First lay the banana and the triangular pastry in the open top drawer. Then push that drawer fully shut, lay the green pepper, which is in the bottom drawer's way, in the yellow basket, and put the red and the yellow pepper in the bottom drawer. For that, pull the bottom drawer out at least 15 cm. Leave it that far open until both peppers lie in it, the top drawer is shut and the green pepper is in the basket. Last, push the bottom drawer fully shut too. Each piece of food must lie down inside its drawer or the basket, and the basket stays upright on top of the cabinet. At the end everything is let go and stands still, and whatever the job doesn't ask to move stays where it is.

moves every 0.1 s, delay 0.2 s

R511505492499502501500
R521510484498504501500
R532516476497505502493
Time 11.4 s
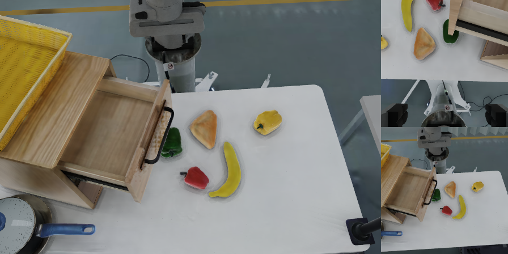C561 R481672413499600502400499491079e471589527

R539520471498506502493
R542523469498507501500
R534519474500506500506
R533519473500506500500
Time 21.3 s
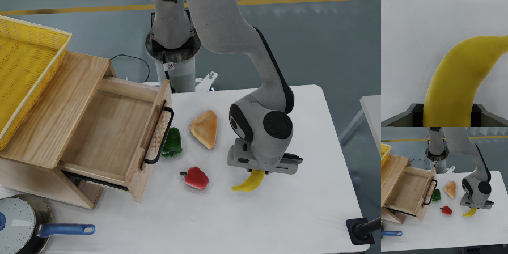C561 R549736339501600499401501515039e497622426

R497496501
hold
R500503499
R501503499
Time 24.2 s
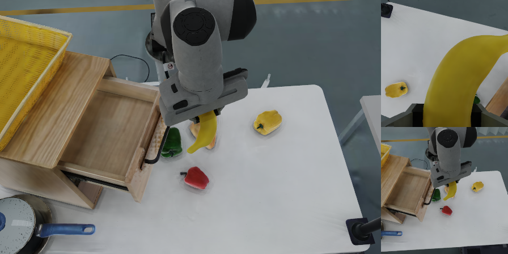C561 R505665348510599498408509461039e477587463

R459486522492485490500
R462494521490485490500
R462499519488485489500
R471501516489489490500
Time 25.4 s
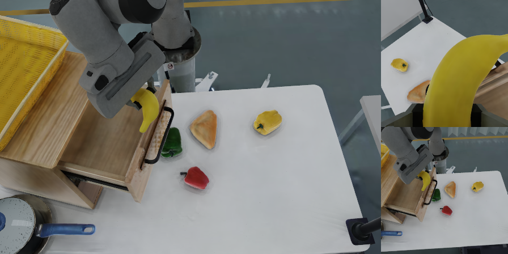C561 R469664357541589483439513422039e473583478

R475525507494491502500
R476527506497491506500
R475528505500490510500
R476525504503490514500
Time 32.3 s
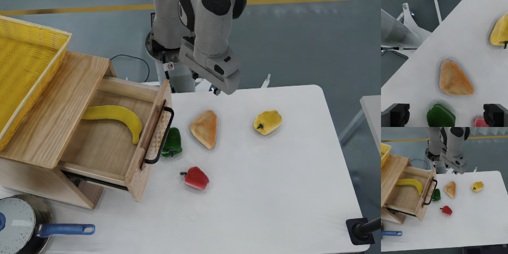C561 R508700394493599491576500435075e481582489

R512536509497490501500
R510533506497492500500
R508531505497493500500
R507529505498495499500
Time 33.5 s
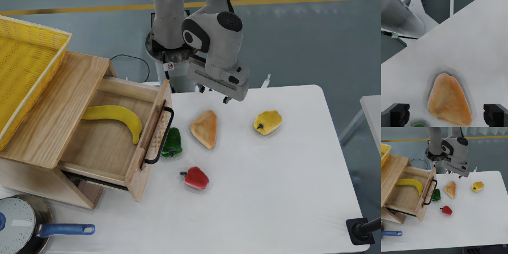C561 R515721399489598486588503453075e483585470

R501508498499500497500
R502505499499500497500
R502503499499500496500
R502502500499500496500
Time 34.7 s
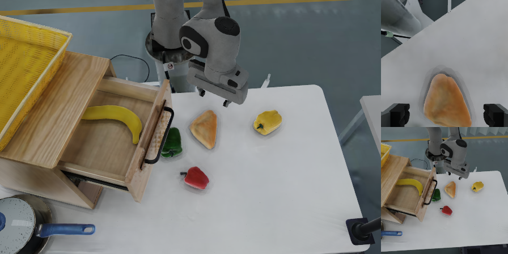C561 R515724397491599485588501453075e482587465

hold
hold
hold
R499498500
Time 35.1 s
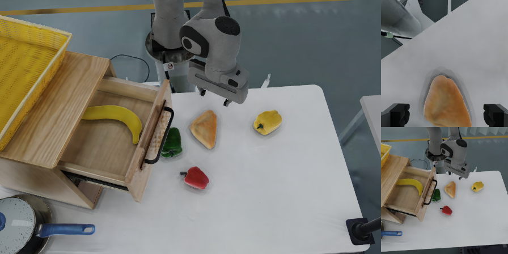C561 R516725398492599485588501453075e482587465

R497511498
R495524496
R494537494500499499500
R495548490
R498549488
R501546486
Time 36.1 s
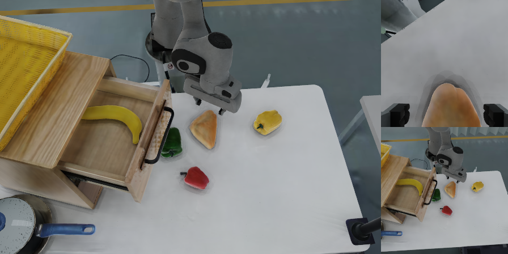C561 R512740398493599485589499454075e482595449

R501522488
R501518489
R501513490
R501510490
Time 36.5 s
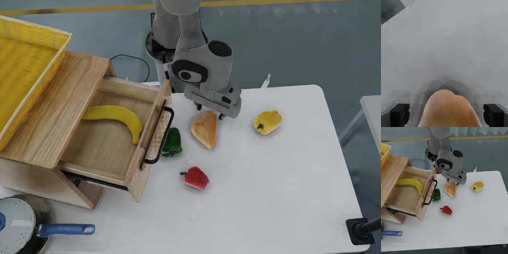C561 R513746397493599485589499454075e485599443

R500507491499500502495
R500506491499500502495
R500506492499500502495
R500506492499500502493
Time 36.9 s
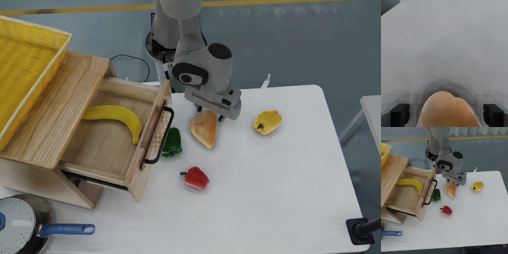C561 R513747396493599485589499454070e485600442

R500506493500500501493
R500505496500500501493
R499504498
R499502499
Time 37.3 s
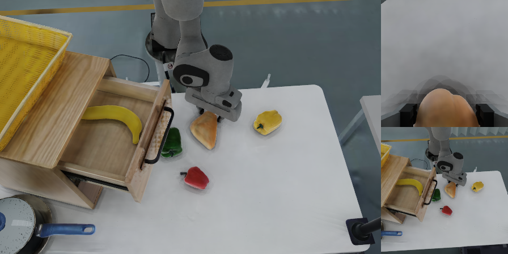C561 R513748395492598485589500454059e486601441

hold
R499500500500500500495
R499500500500500500495
R499500501500500500493
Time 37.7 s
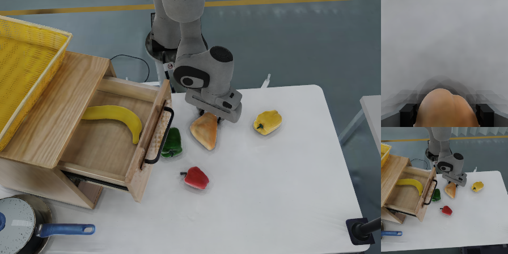C561 R513749394492598485589500454059e487602440

R500500501500500500506
hold
R501487503
R502474505
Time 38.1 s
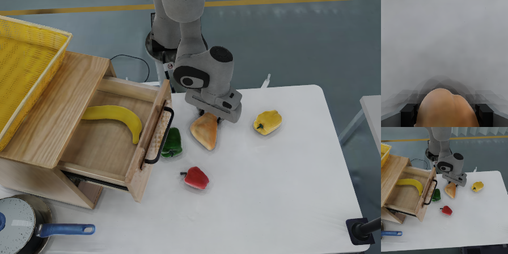C561 R513749394492598485589500454058e487602440

R503458508
R502443511
R497449512
R493461513499498503500
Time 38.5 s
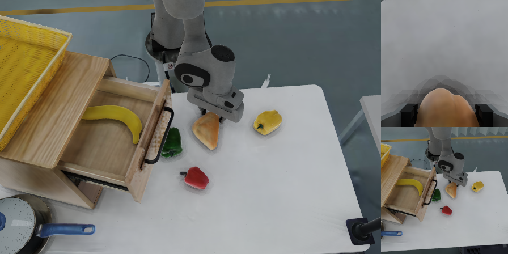C561 R515745393493599485588499452058e486600443

R490476513500498503500
R491486512
R492491510
R493491508
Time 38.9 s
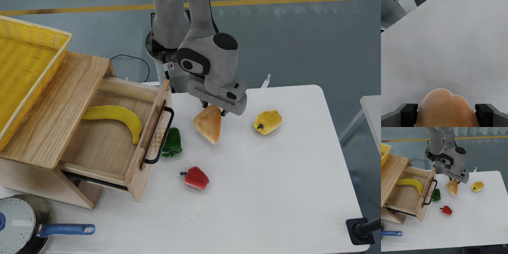C561 R516736394493598484588498453058e483593451

R495491506
R497492504
R499494502
R500497501
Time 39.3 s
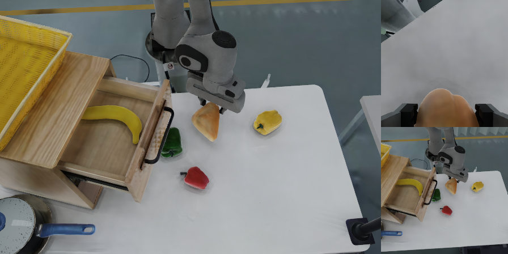C561 R514735396492599485589500454058e482592453

hold
R500502499
R501503499
R501503499
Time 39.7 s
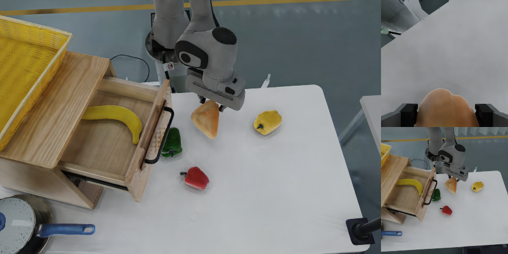C561 R514733397491598485589501454058e482591455

R501503499
R501503499
R501503499
R501503499
R501503499
R501502498
R501502498
R501501497
R501500497
R501500497
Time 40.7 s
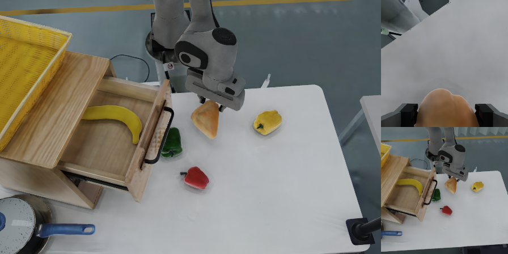C561 R514734397491599485589501454058e482591455

hold
hold
hold
hold
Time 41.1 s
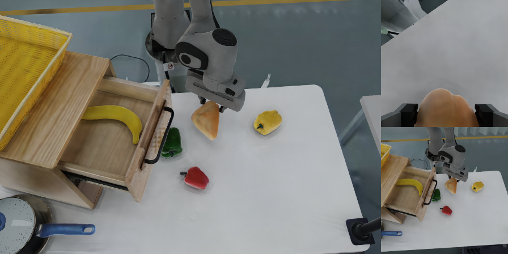C561 R514734396492599485589501454058e482591454

hold
R500487496500502499500
R501474492500504499500
R501452485501506498500
R500433480501507499500
R498420479500508500500
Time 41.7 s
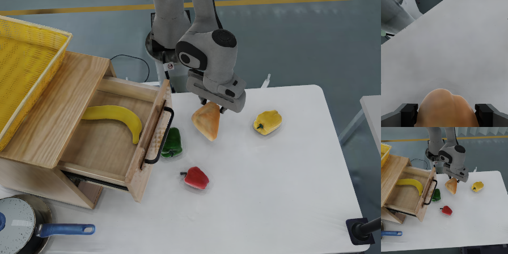C561 R515732394493599486587499451058e482591456

R496414480500508501500
R495414483500509502500
R495416484500509501500
R493420483500510501500
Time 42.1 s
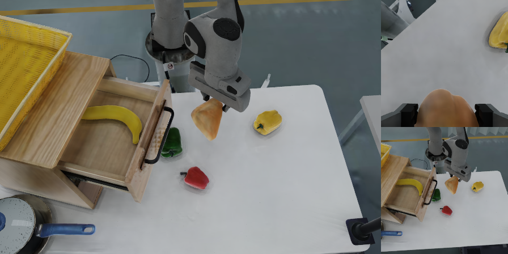C561 R516712386494599488581498442058e482585470

R492424482500510500500
R487430482500511500500
R483435481500512500500
R474440479500514499500
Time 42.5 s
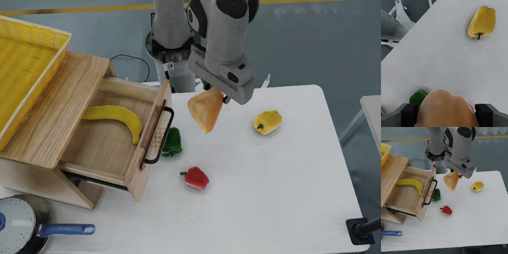C561 R515688378493599487574497433057e482582483

R469443478500516498500
R458449476500519497500
R451453475500522496500
R451465478501521495500
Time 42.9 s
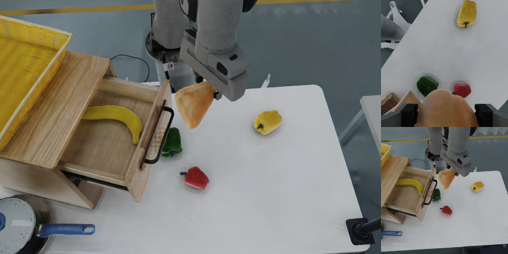C561 R507670370492599487565495424057e481582486

R454476481501520494500
R460485483502519494500
R474492488502514495500
R475498487502513494500
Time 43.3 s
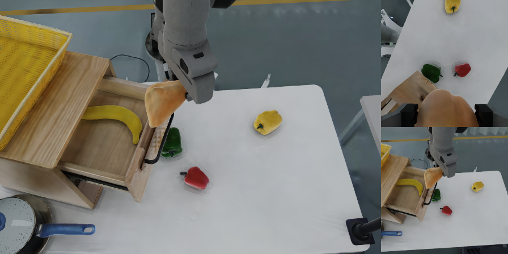C561 R491660362493599487547492412057e479582485

R473502485502514493500
R466503483502516493500
R462508481502518492500
R462513479503518492500
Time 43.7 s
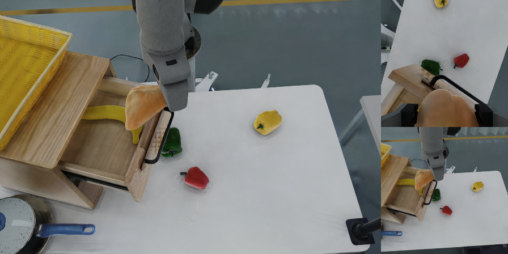C561 R481659358496599488534490407057e477582481

R466516480502517492500
R470521479502517493500
R473525478502517494500
R480521480501513495500
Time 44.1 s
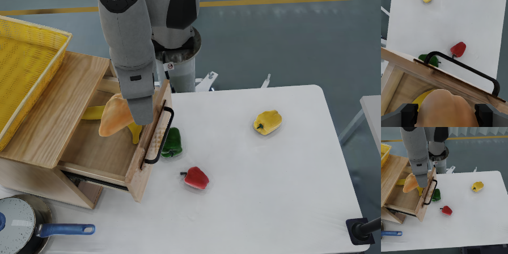C561 R468663353500600490517490402057e474584474

R481525480500513496500
R481527479499514497500
R485522483499512497500
R481523484499513500500
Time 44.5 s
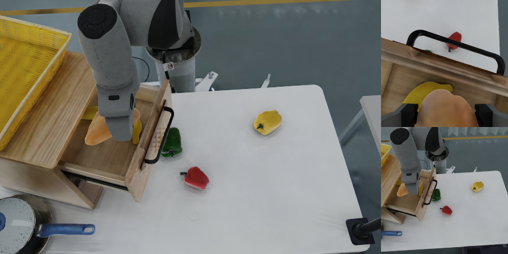C561 R460671348502600492503492400057e471586466

R477524483499515502500
R480519486499512502500
R477518487498511505500
R477516489498510506500
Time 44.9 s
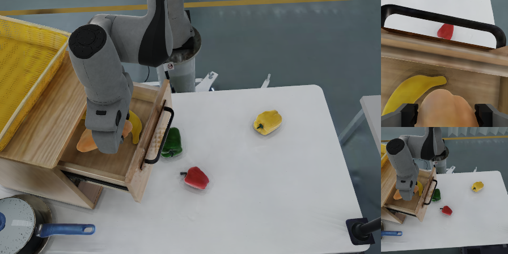C561 R454679344502600492490493401057e469588460

R477513490498510507500
R482510492498508505500
R487509493498506504500
R491509494498504504500
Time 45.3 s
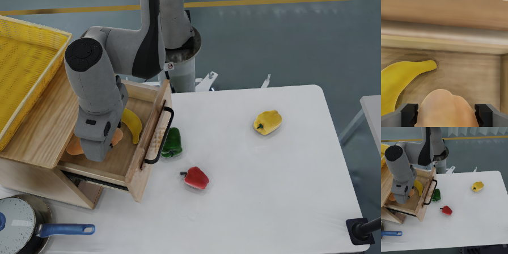C561 R447684342496600492480491402057e467591456

R493508494499503504500
R494508495499503503500
R495507495498503503500
R495505495498502503500
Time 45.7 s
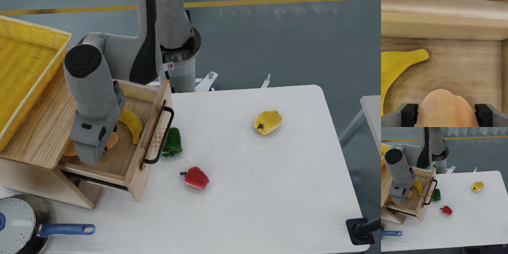C561 R443688341493599492476490403057e466592454

R497505496498501502500
R500506497
R501504497
R501503497
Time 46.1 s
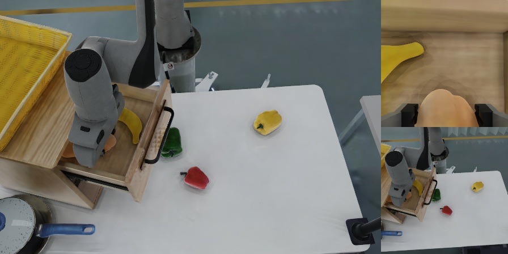C561 R442690340491599491475490404057e465593453

R501501498499501502521
R501500498499501502521
R501499498499500502514
R502499498
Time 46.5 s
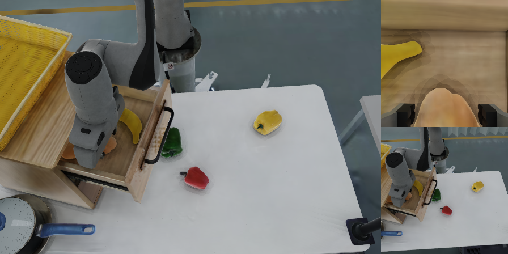C561 R441691340491599492475490404071e465593452

R502499498
hold
hold
hold
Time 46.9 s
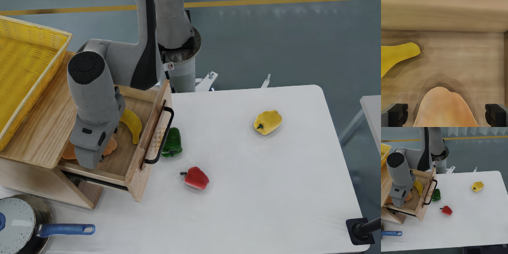C561 R442691340490599491475489404079e465593452

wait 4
R501488502
R503476503
R512460504501500500500
R521448506503500501500
R538444506505500502500
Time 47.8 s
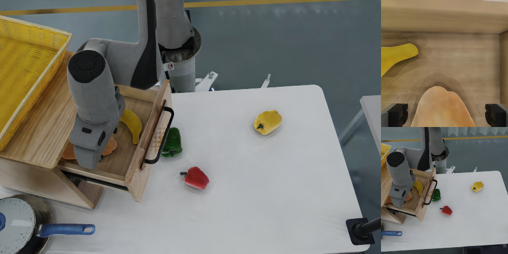C561 R442689339489599490475487404079e466592453

R550445505507500503500
R554457503507500503500
R552469502507500504500
R540481502507501503500
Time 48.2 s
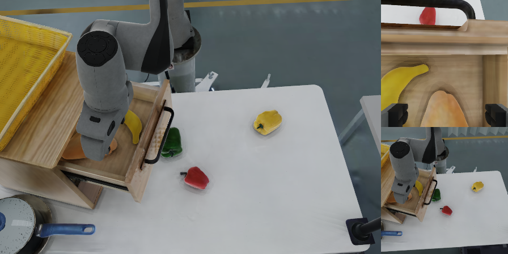C561 R452674339487599492475489404079e469590457

R537490501507501504500
R538495500507501504500
R534498498506501504500
R538505496506501504500
